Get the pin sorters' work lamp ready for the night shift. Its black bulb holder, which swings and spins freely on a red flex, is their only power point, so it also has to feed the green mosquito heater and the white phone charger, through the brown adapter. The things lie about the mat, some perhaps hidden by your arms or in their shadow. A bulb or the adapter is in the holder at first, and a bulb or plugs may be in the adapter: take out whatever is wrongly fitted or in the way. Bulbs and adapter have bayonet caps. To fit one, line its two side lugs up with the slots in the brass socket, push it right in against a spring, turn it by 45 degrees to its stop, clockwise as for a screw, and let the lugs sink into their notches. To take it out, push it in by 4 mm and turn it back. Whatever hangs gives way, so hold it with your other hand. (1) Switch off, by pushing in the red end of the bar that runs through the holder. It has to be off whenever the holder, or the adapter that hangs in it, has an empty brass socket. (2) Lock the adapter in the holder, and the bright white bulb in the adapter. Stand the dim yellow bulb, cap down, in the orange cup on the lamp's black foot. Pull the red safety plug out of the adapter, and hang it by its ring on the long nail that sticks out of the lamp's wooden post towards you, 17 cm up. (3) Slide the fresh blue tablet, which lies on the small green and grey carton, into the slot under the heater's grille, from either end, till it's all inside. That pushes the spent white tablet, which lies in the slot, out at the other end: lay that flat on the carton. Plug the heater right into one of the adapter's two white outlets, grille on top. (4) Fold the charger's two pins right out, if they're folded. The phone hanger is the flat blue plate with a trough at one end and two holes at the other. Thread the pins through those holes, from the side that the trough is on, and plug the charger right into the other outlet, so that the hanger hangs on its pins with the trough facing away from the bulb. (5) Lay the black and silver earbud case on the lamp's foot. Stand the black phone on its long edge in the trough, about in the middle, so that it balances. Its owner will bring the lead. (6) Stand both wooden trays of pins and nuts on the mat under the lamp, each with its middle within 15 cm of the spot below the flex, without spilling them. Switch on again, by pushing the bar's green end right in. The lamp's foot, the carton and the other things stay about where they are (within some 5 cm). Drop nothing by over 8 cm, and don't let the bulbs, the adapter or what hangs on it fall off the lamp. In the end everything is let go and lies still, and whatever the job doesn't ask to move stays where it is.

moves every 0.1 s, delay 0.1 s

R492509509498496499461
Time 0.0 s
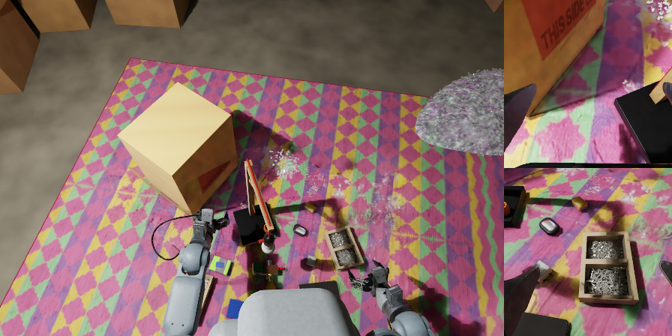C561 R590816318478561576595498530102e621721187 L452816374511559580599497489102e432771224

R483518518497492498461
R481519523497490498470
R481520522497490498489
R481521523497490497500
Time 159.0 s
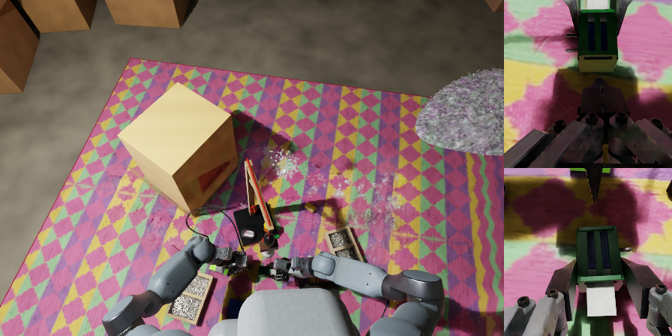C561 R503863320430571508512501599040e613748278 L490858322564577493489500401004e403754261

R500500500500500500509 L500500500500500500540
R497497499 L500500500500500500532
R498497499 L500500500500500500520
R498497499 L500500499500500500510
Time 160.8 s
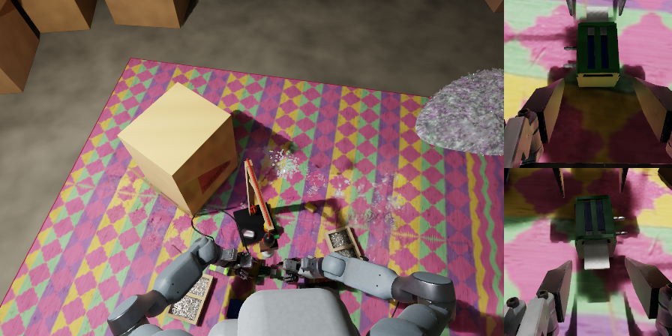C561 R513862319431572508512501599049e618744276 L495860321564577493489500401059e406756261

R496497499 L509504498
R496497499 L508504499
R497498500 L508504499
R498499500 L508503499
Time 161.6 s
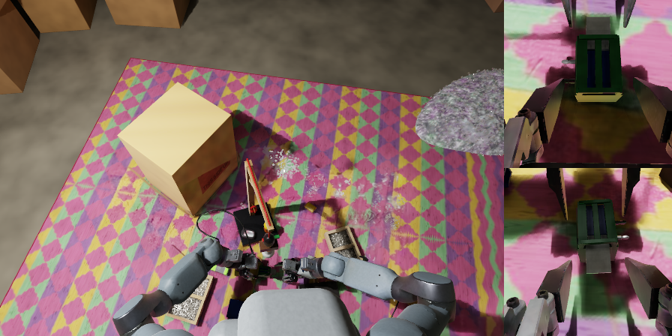C561 R512862319430571508512501599049e618745276 L500862321564577493489500401059e409758262

R500499500500499500460 L501501500500500500460
R500499502500500500461 L501501499500500500460
R500499502500500500479 L502501499500500500461
R500499502501500500479 L502501499500500500461
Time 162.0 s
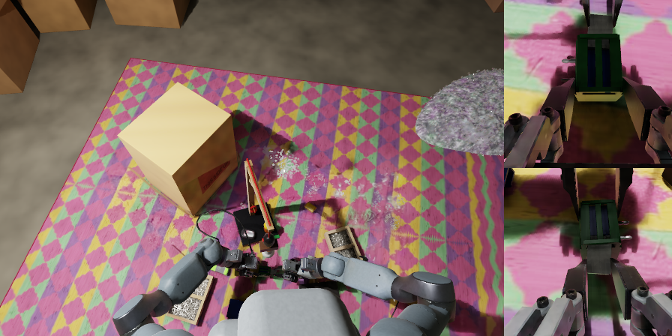C561 R512862318430571507511501599022e618745276 L500862321564577493490500401040e409758262

R500500502501500500479 L501500499500501500461
R500500502
hold
R501500502
R501499502
R501500502
R501500502
R501500502
R501500502
R501500502
R501500502
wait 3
R507500501
R512500500
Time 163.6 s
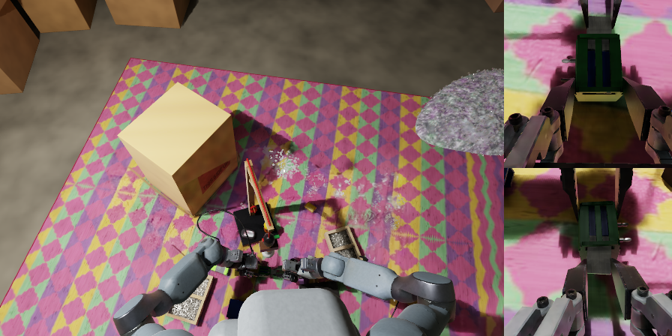C561 R512862318430571507511500599022e619744276 L500862321564576493489500401040e409758262

R513500500
R510499500
R507497499
R506495498
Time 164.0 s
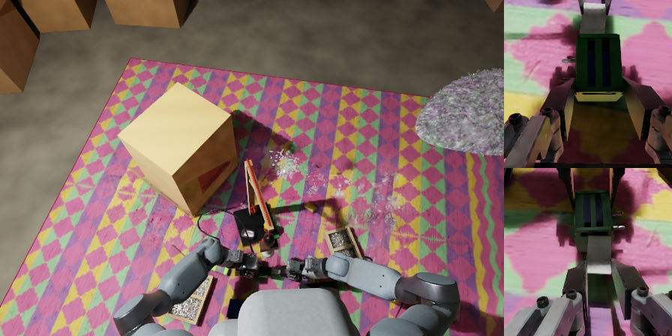C561 R517862318430571508511500599022e620743275 L501862320564576492488500401040e409758262

R504495498
R504495498
R504495498
R503496499
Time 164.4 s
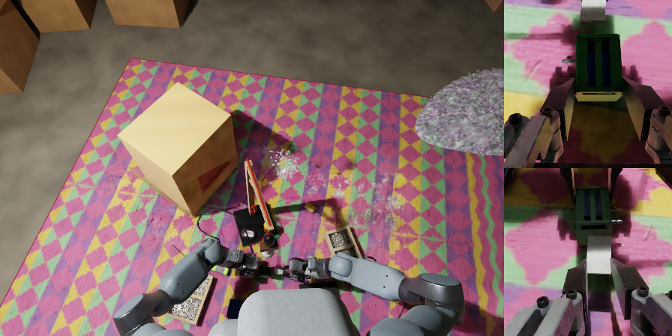C561 R519860318430571508511500599022e622741275 L500862320564576493488500401040e409758262

R500497499
R498498499
R498499498
R498499499
R498499499
R499499499
R499499499
R499499499
R498499499
R499499499
hold
R499499499
R499499499
R501488490501500501490 L500500500500500500526
R504476481502501501490 L500500500500500500526
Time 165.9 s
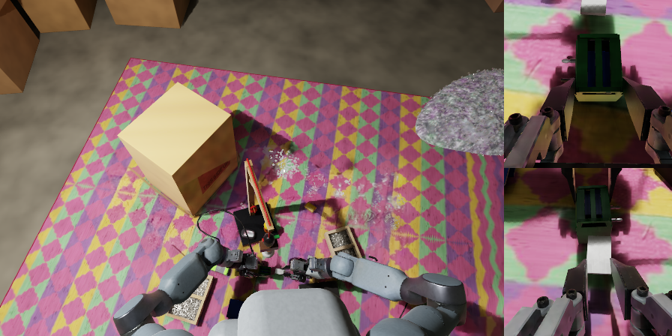C561 R520859318430571508511500599022e624740274 L500862321564577493489500401040e409758262

R506472473503501501490 L501500500500500500524
R490472476504503502490 L501500500500500500508
R477474480505506502490
R473476483504506502490
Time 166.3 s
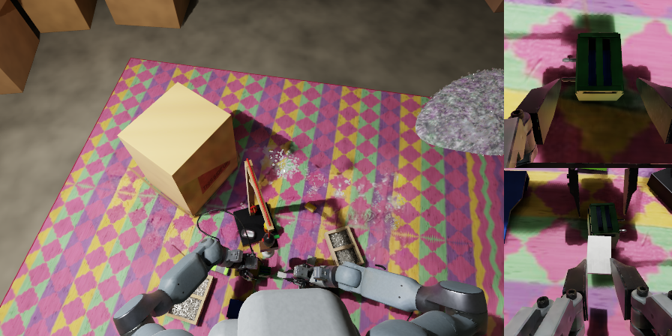C561 R520849312430570516517493598022e630735268 L500862321564577493489500401065e408758262

R470486492503507501490 L492490500
R466494503503509500490 L484480501
R460496504503509500490e482528493 L479475503
R462499506502508500490e479529493 L479475498
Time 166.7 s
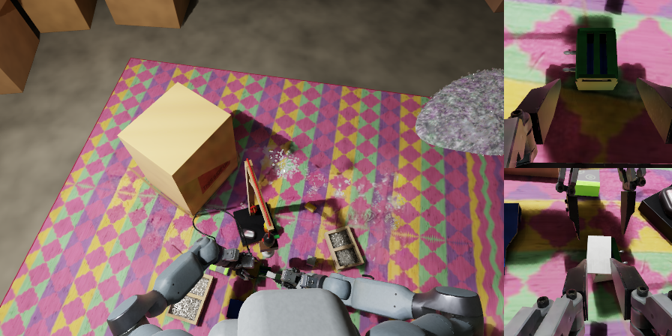C561 R508844312433569529528488595022e628739266 L495857321564577493489500401065e404755261

R463502508502508500490 L477476493
R465504511502509500490 L475478490
R467506510501508500490 L475478489
R469507509501507500490 L474478487
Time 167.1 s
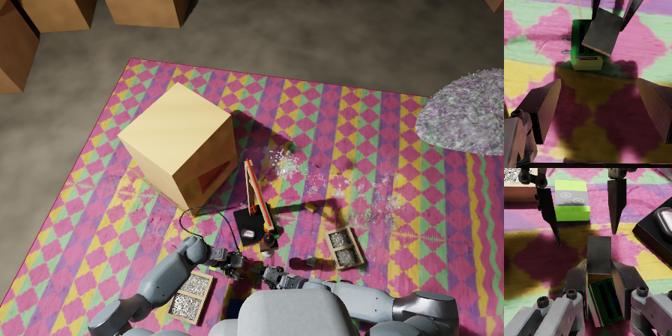C561 R494844317437567539539484591022e618750265 L485848319564577493489500401065e395748257

R470508511501507499490 L473479486
R480507505500505499490 L483485490e483481493
R479507505499504500490 L483485490e483480494
R476510508499505499490 L479482487
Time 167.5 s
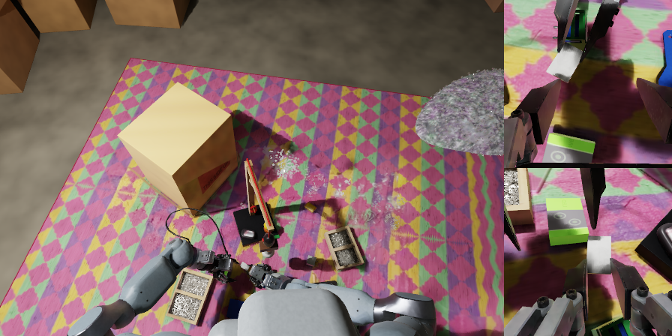C561 R483846321441567545546483587022e607758265 L476841315564577493489500401065e387740252

R467509509499505500490e464521496 L472480486
R478507505499504500490e476514495 L483486490
R482511504497502499490 L483486490
R477515504496501499490 L479482488
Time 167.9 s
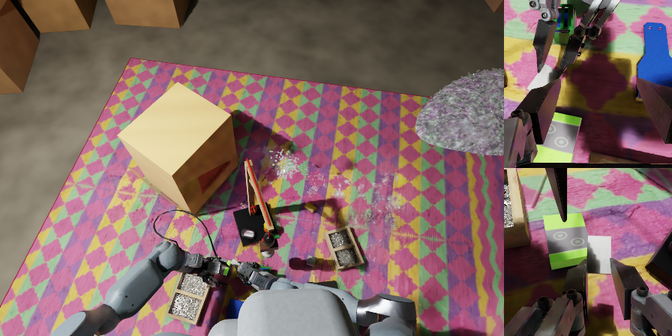C561 R473849324444568547551484584021e596765265 L467835310564577493489500401065e380731248

R468514507496500501490 L471480487
R480511505497500500490 L482486491
R486513504495499500490 L494495495
R485516501493497501490 L502498498
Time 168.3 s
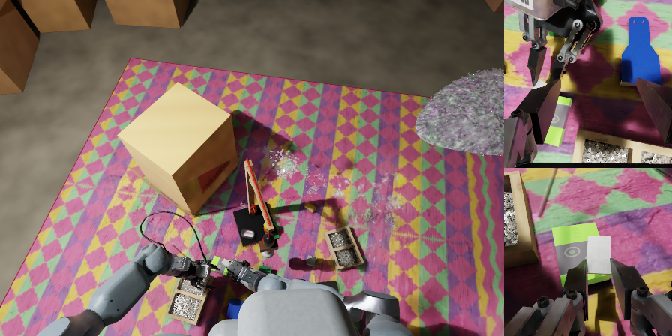C561 R463853325443570543551490585021e587767268 L458829307564577493489500401065e376723244

R484514503494497501490 L501499499
R488513503495497500490
R490511502496498501490
R494507502497499500490
